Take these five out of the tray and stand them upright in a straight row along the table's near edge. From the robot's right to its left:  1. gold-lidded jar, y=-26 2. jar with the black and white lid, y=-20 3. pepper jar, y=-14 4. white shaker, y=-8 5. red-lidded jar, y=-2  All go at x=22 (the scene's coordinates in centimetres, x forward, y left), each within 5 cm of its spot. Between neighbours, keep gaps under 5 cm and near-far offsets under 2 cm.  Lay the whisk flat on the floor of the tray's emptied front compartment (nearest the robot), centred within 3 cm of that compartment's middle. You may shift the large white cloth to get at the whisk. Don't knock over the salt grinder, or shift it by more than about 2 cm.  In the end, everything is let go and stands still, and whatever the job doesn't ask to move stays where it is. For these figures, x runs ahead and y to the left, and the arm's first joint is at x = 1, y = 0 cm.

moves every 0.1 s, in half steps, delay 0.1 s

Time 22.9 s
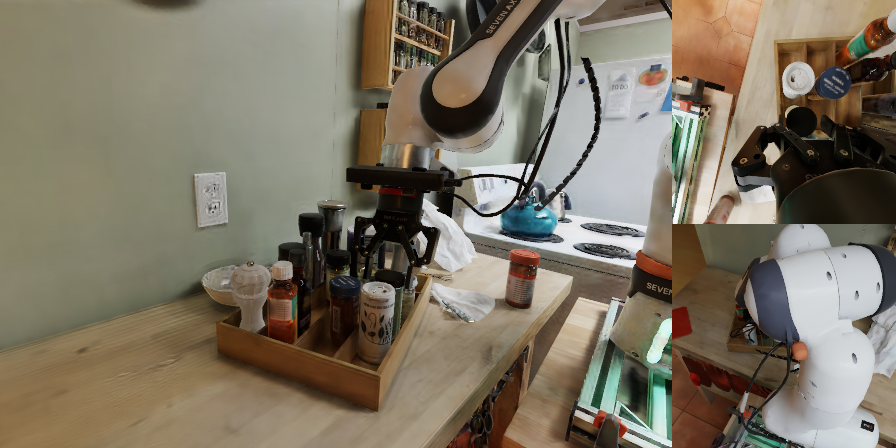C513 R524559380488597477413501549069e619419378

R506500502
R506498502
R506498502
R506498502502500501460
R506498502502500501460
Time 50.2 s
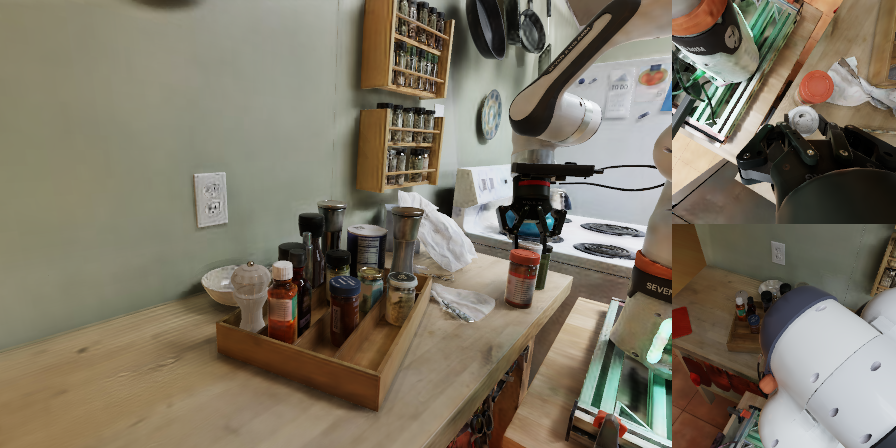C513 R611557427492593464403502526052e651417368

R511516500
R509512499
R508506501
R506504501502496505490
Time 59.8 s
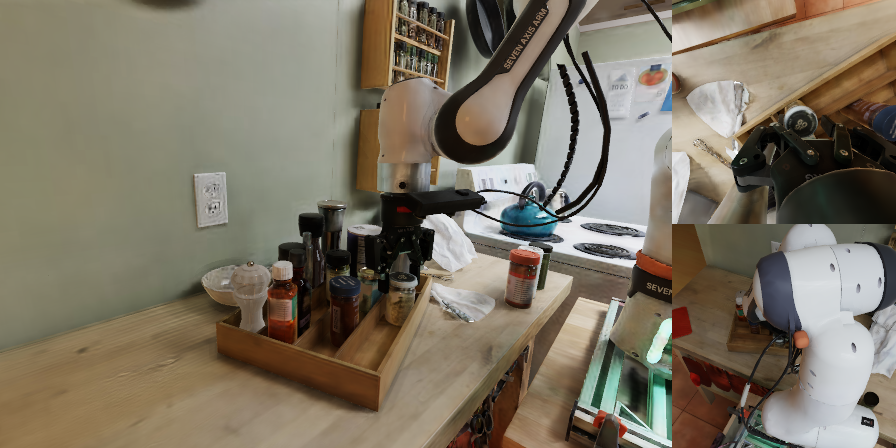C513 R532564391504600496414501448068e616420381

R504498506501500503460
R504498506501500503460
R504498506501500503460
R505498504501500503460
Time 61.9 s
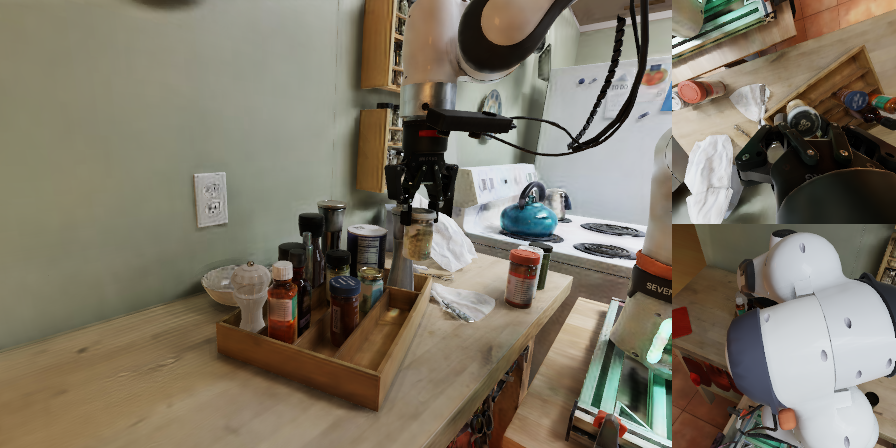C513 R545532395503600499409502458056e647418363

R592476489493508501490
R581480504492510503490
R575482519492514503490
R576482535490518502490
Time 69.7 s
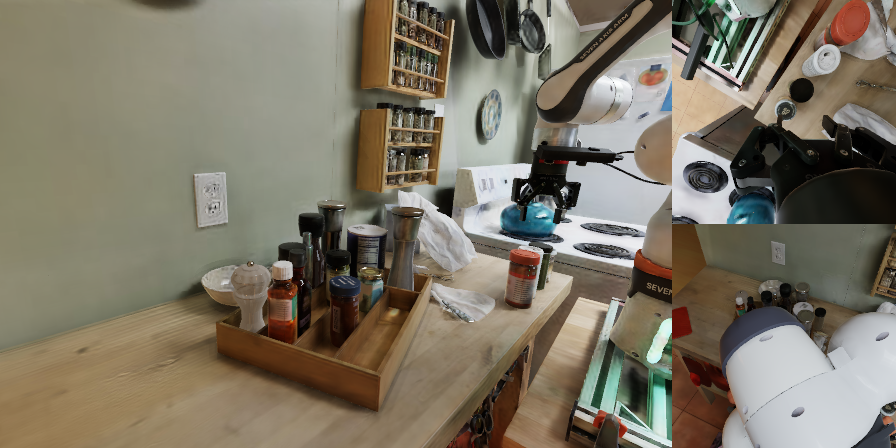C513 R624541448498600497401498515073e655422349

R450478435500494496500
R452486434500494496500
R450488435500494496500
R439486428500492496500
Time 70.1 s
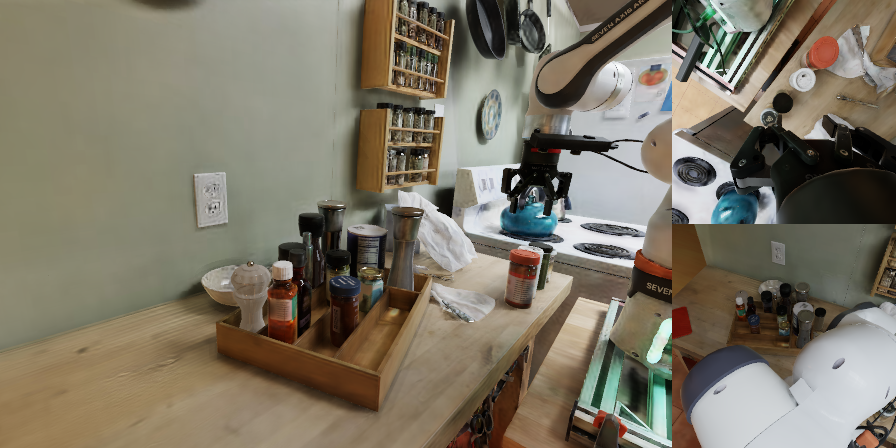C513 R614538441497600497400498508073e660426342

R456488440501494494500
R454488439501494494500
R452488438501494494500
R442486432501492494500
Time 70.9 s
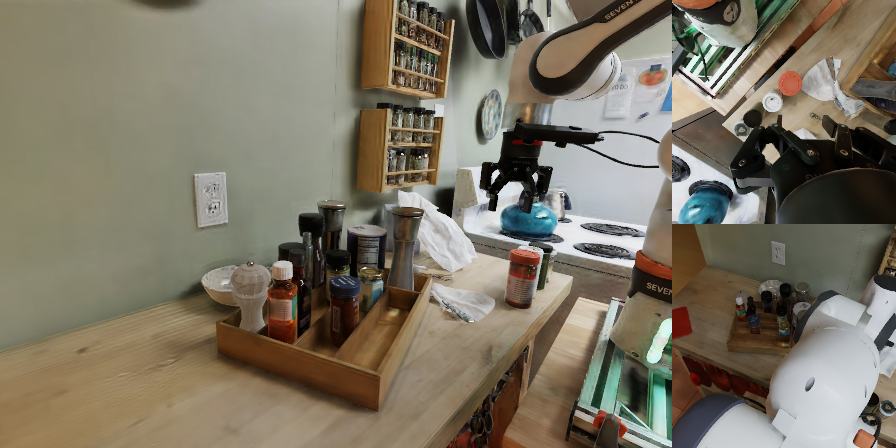C513 R594535427497600498400497494073e668429341

R461488449501496494500
R459484450501496492500
R454482450501494492500
R441480444501492492500
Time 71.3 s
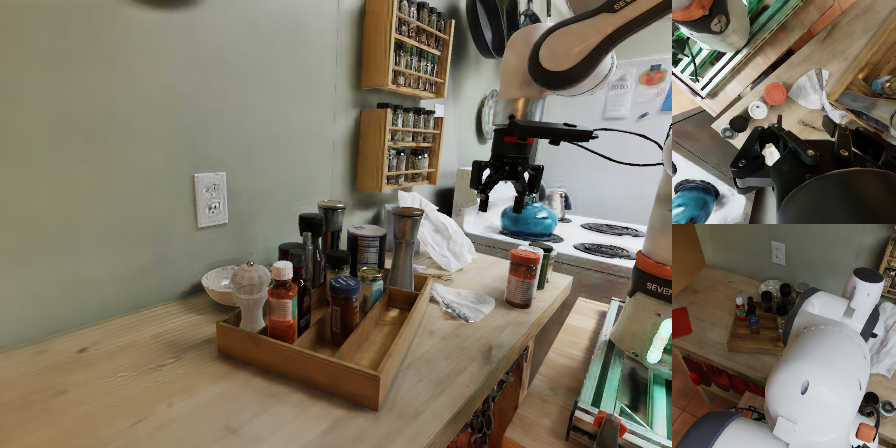C513 R587534421497600499401497488073e670429342

R456484455499496491500
R452490455499496491500
R447494456498496490500
R434496452499494491500
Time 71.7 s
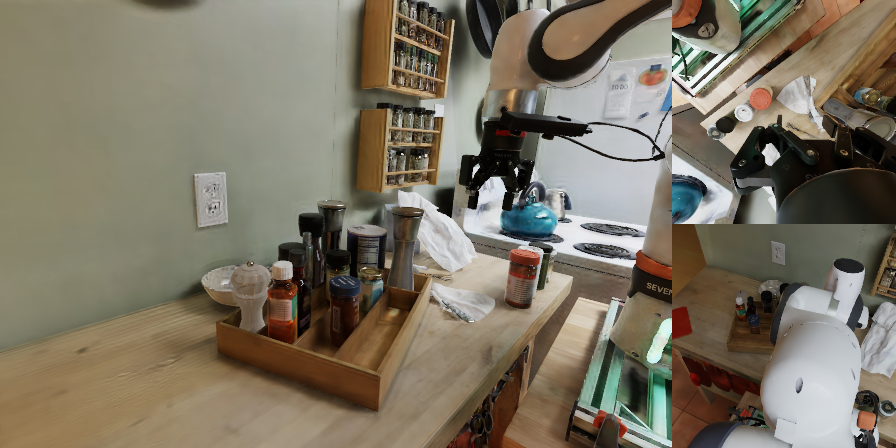C513 R578532414496600500402496482073e670428345

R447498462499496491500
R441504466499494491495
R432508466501494494495
R420510463501492494500
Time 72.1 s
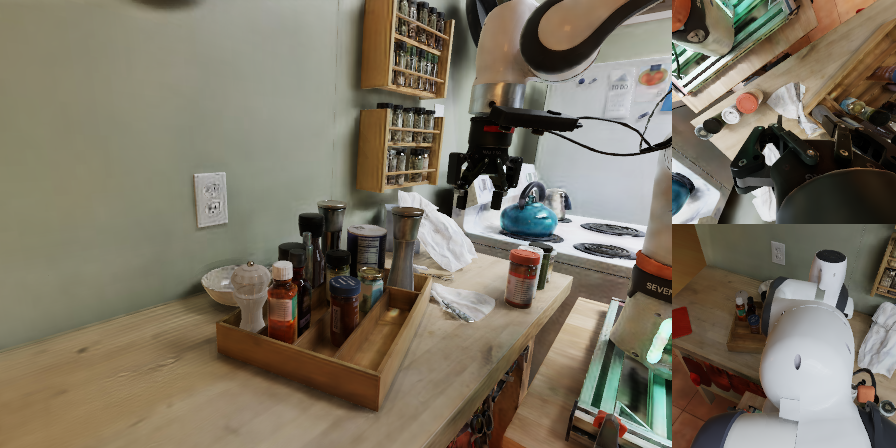C513 R567531407497600500403497474068e666425350

R436510471501494494500
R431514473504494495500
R424518474510492498500
R415522470513490499500
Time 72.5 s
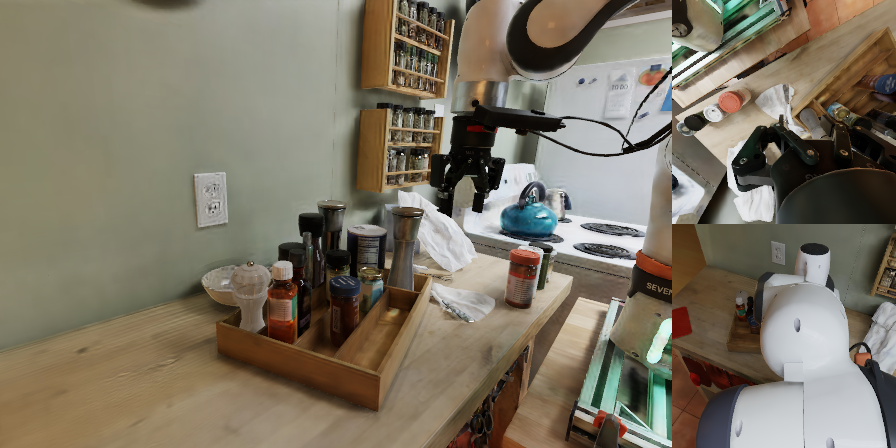C513 R558531404497600502405498469068e660422354

R435520474512494497500
R433526478516494498500
R428528484523492501500
R419532487528488506500
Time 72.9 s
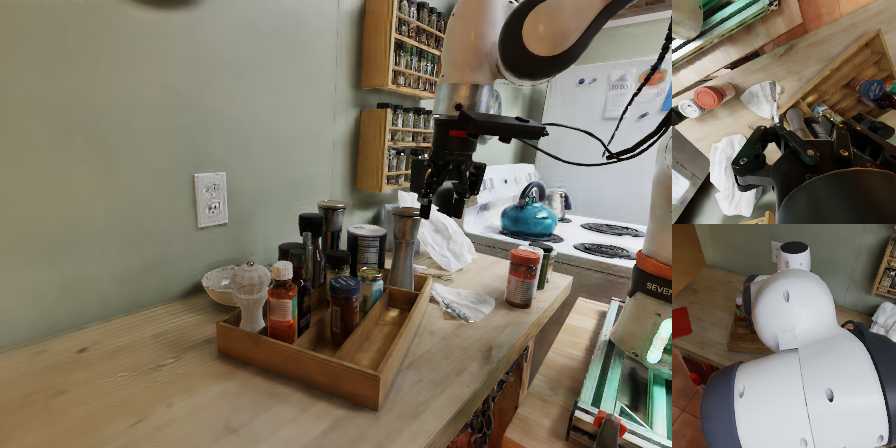C513 R546534398493599510408497461068e652419357

R414540487530488506500
R412546493530488506500
R412550497527488507500
R436540501518492503500
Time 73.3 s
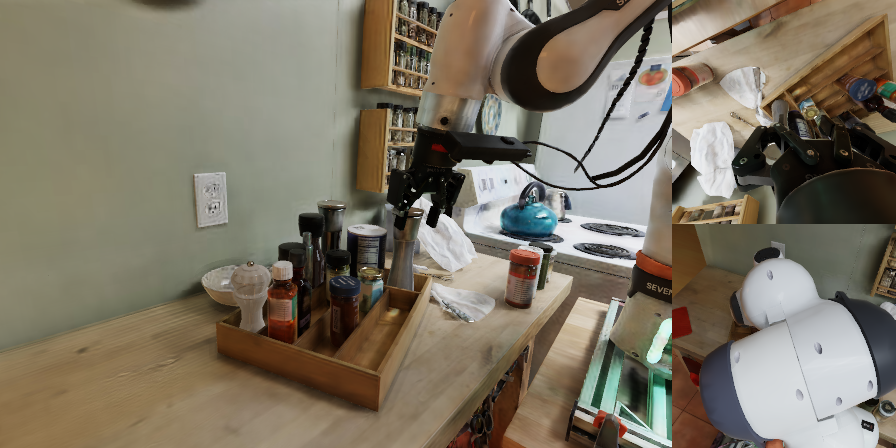C513 R535538396487596523411499454068e644418358

R446546505514494504500
R454546511512496503500
R458546512511498505500
R462544508509498504500
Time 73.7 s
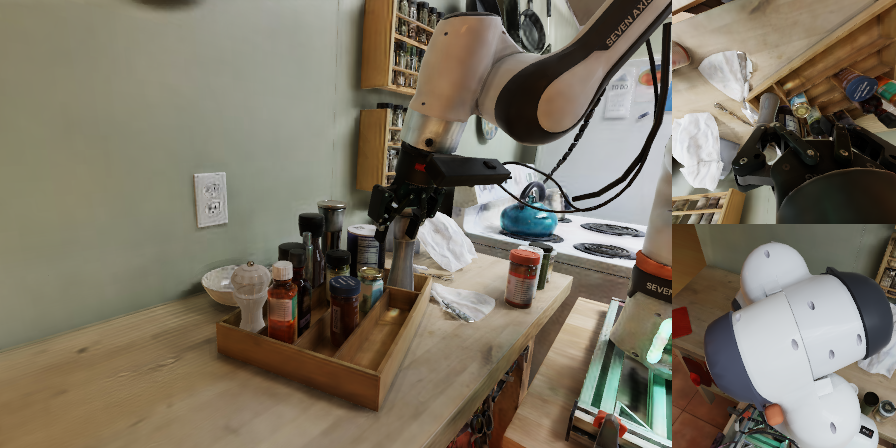C513 R527544397483594529414500449068e634418362

R467540506506500502500
R476528505
R482524506
R486520507
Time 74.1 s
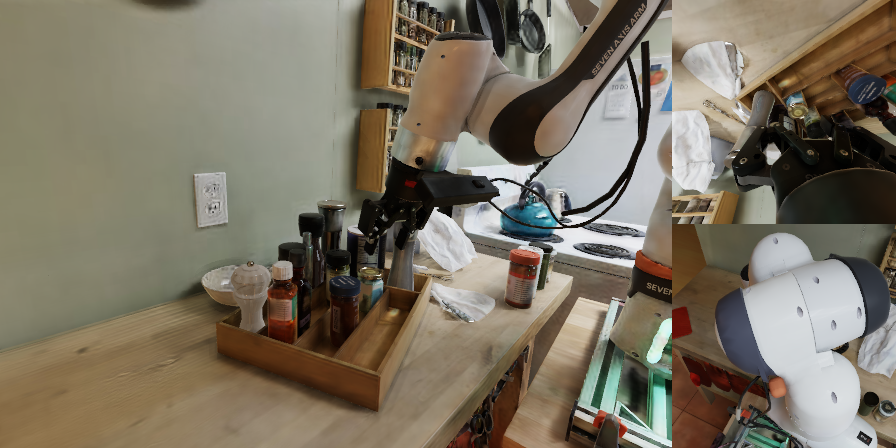C513 R524549397482593531414500448068e627418366

R488522508
R491522507
R491524507
R491522507
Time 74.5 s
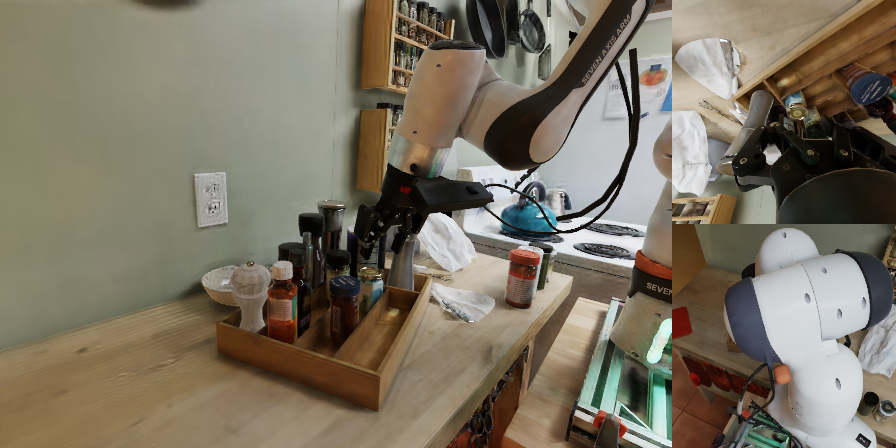C513 R523551398482593531414500448068e624418370

R491518505
R495512502
R495506502
R497504501
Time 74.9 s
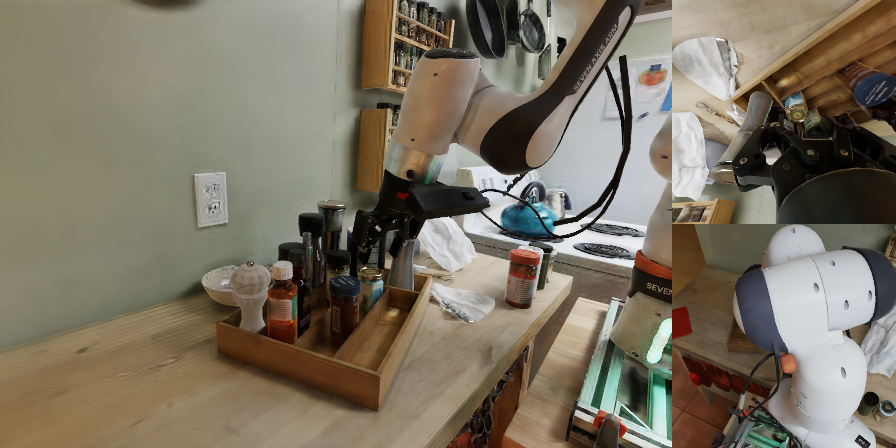C513 R522553398482594530414500449068e622418373

hold
hold
R498502504
R500502504
R500502504
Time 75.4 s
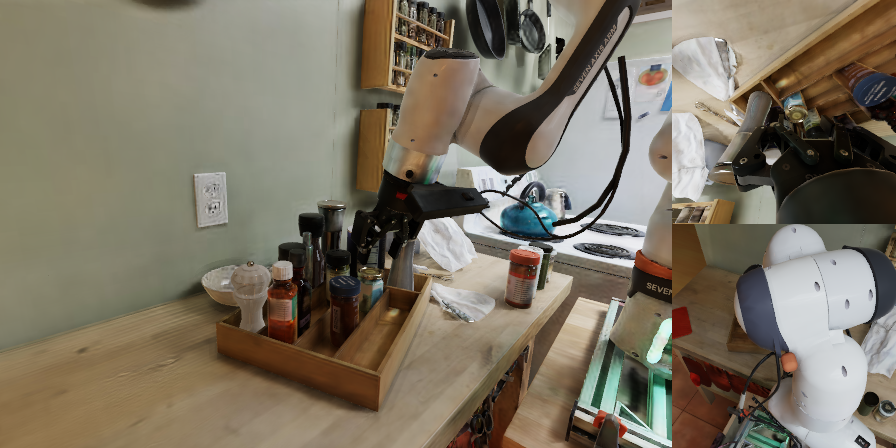C513 R522553398482593531414500449068e622418373

hold
hold
R494516515
R488528523
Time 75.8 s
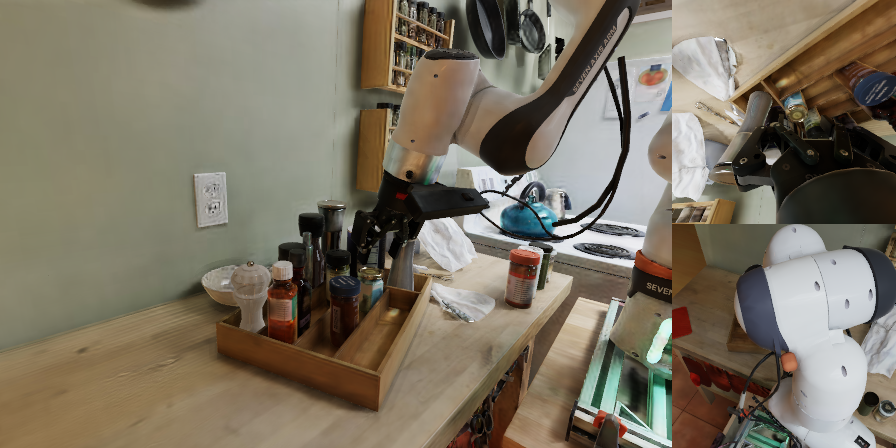C513 R522553399481593532414500449068e621418375

R489528521
R488536517
R488536512
R489536511
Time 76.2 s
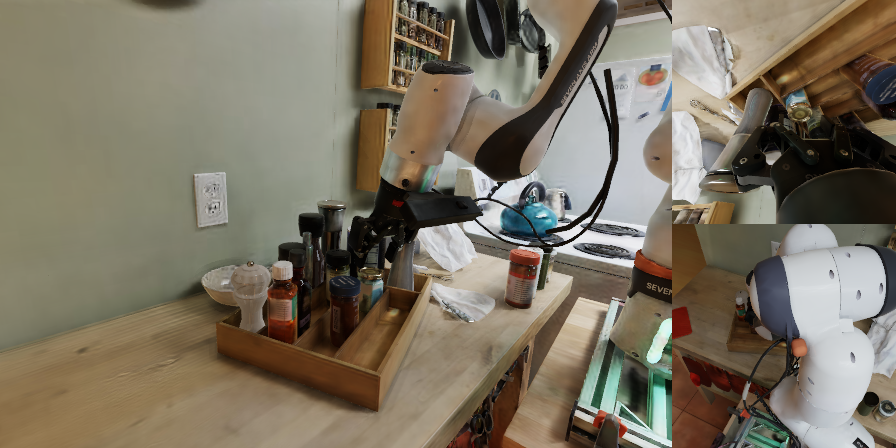C513 R520557402480593532414499449068e618420382

R493534512
R497528512
R497524512
R497522512
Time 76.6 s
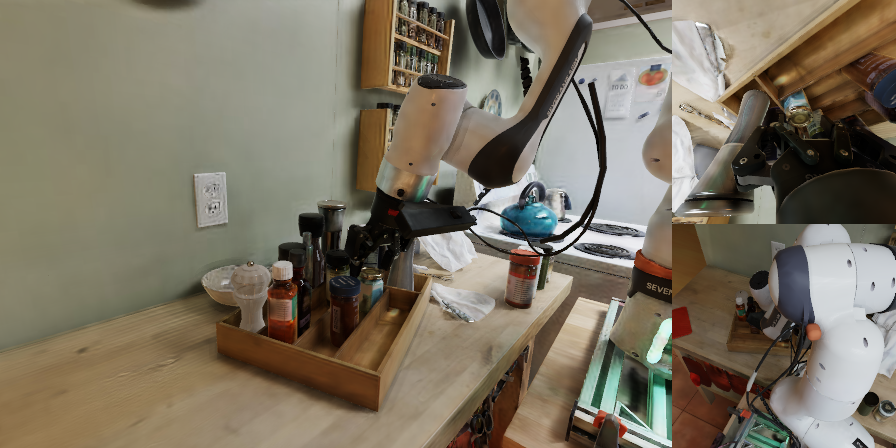C513 R519561403480593530414498449068e615421389

R497520512
R500522511504502495500
R501516507504502495500
R500512504504502495500
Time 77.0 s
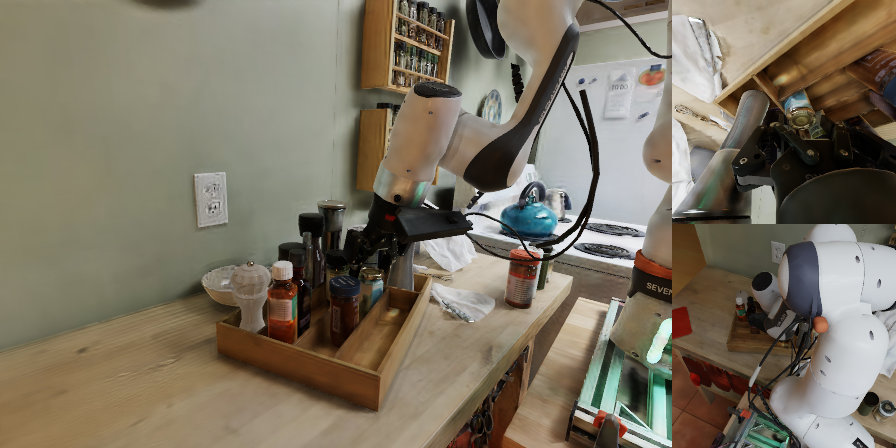C513 R519564404480593530414498449068e613423392

R501506503
R502504505505500498500
R502502505505500498500
R504502506505502498500
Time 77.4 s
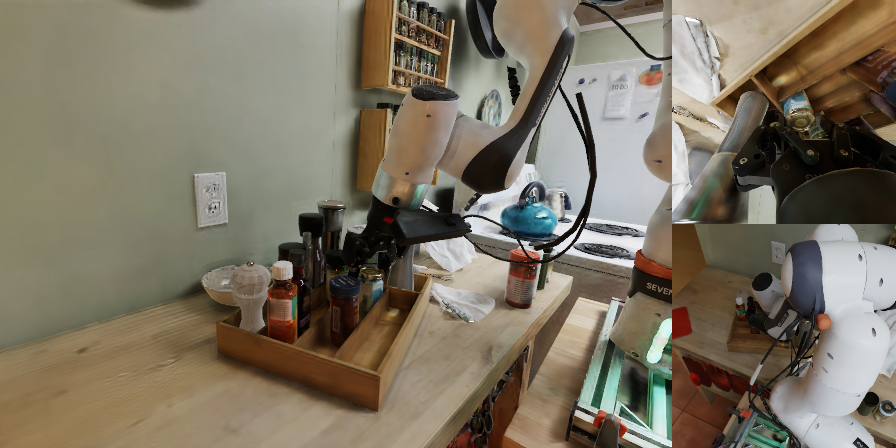C513 R518564404480594529414498449068e612423394

R505502504505502498460
R505502504505502498460
R506502502506500496460
R506502502504500495460
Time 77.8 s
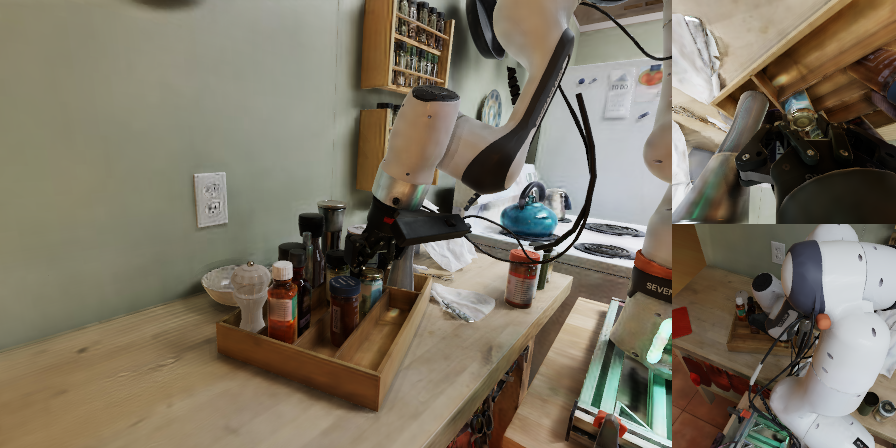C513 R518564404480593530414498449052e612423394

R506502502504500495460
R506502502504500495460
R506502502504500495460
R506502502
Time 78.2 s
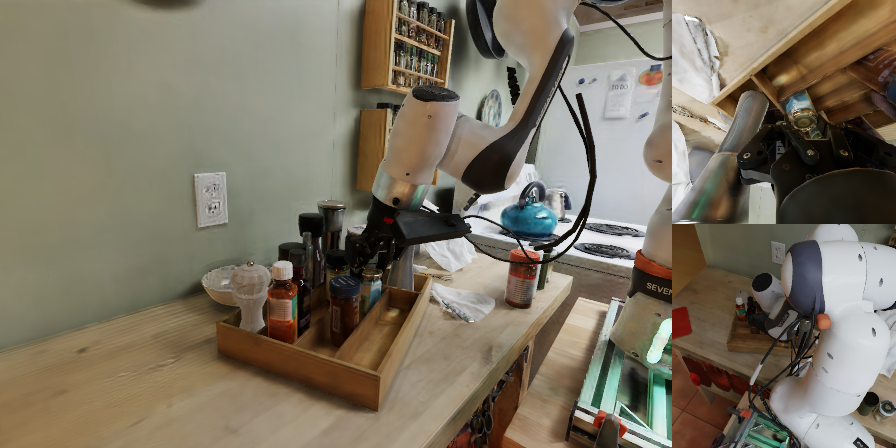C513 R518564404480593530414498449052e612423393

R505502504
R505502504
R505502504
R507502505
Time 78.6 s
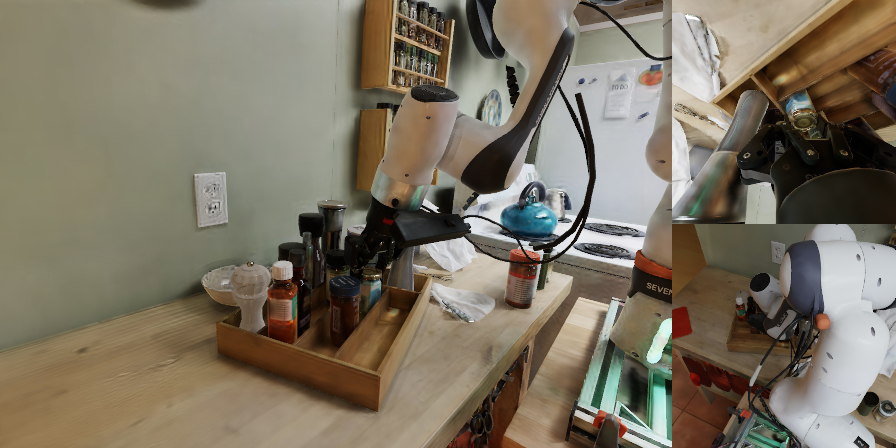C513 R518564404481593531414500449052e612423393

R507502505
R507502505
R507502505
R507502505
R507502505
R507502505
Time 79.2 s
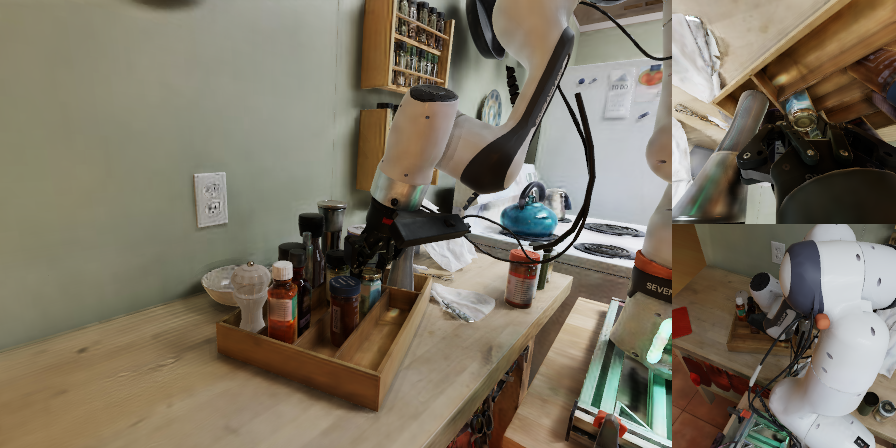C513 R518564404481593531414500449052e612423393

R506502502
R505478498
R503454493
R500412485
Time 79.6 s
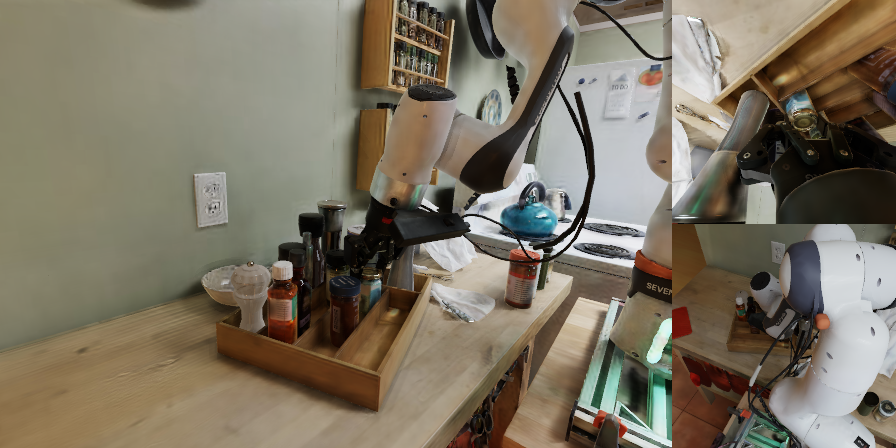C513 R518563403484595528413500450052e614422389

R495374481506498502490
R508344477511498505490
R525328478517498507490
R555346478519512506490
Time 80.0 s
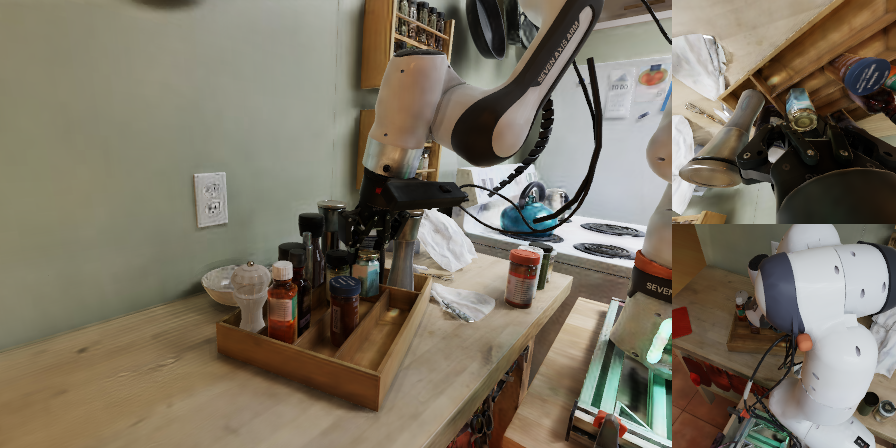C513 R516548398485596524413499450052e621419376

R576364480521526507490
R593398486517538505490
R603426492515542504490
R591450500513540506490
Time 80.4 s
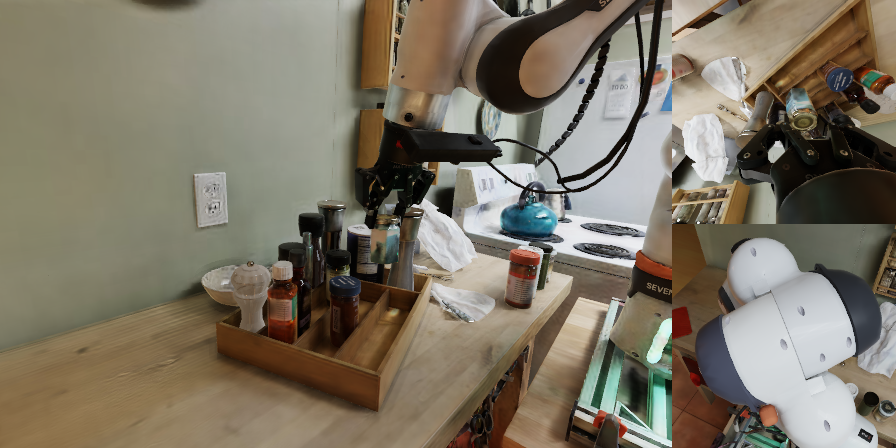C513 R528532391490595530407501464052e639419355

R593460512511544505490
R596464519510548507490
R577470522508540506490
R576472537510540507490
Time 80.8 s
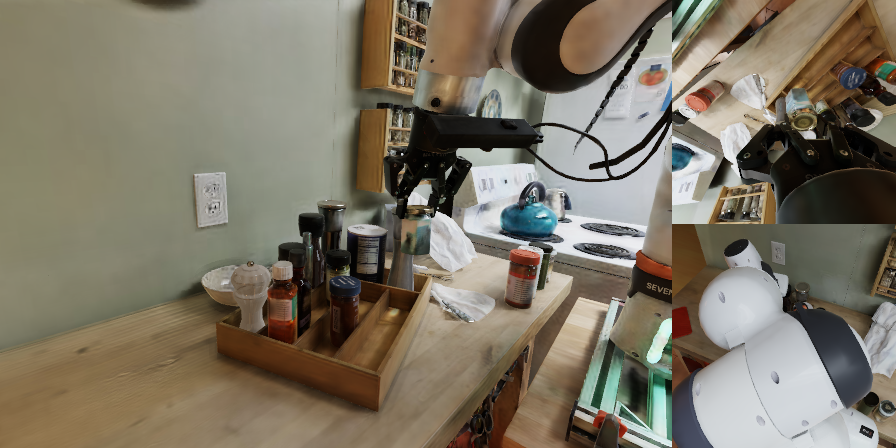C513 R539529390496595532402502481052e649422347

R578476551508542506490
R577478559508542506490
R575482574508540506490
R569484584508538506490
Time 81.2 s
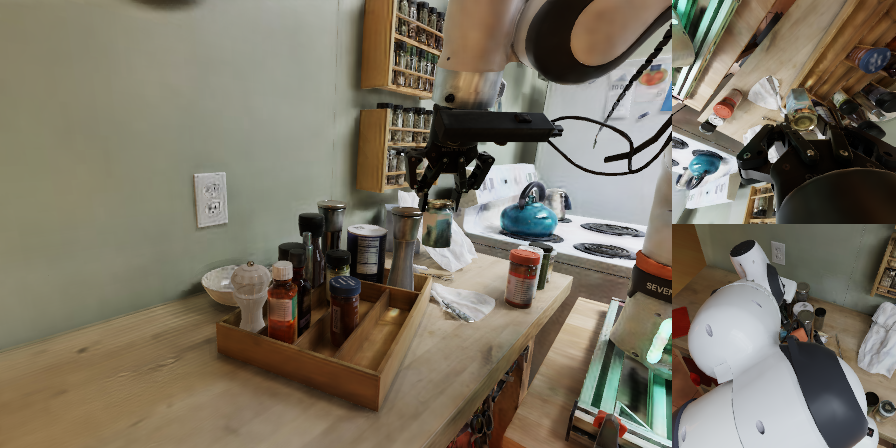C513 R550527397503594533400502501052e655425342

R569486593509540504490
R553488579509532504490
R552490581509532504490
R554492582509534504490
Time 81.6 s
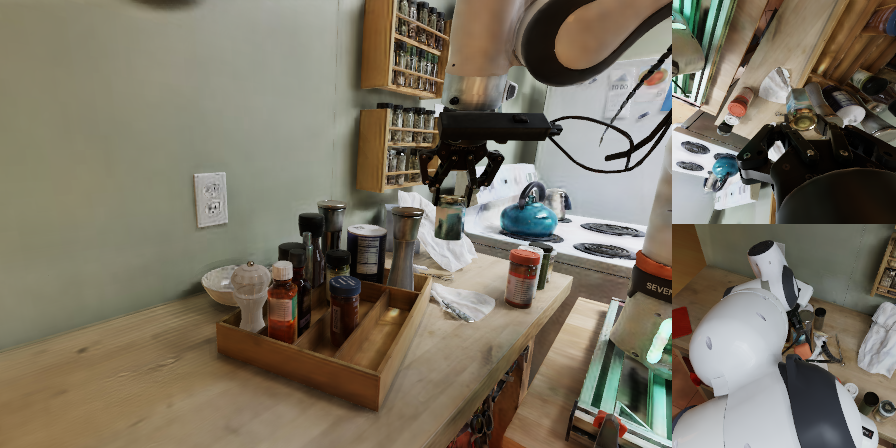C513 R557527405506594533401502513052e657426339

R563494592510536502490
R554492577510530502490
R557494579511530500490
R563494581511530500490
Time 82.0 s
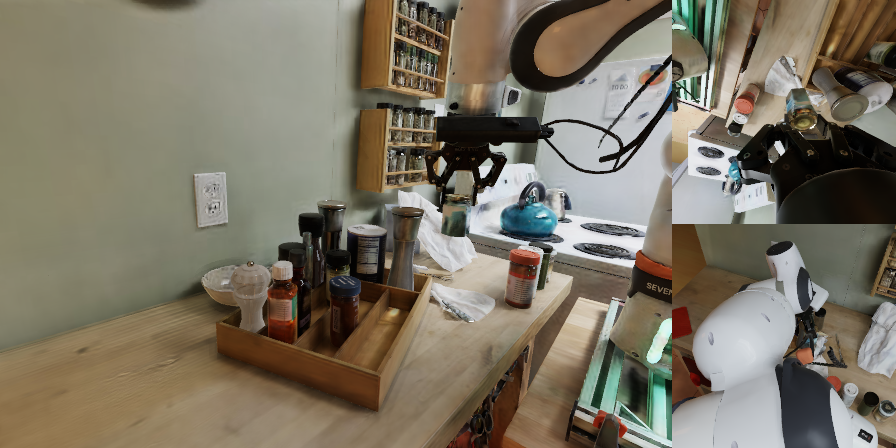C513 R564528415511595530404502528052e655427338

R572496590511532500490
R562494579511526500490
R564496580512524498490
R568498579513524499490
